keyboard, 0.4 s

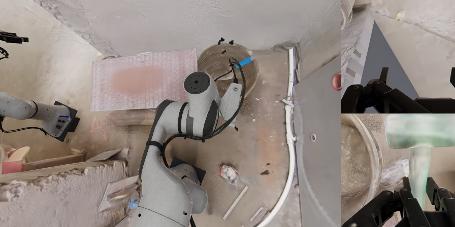R 38 769 132, 17 98 -6, -24 -2 -97, 30. L -912 648 534, 21 87 45, -91 1 40, 88. Camera 1149, -20 97 17, 98 20 0

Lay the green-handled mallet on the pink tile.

R> a39 r11 w36 l1 x30
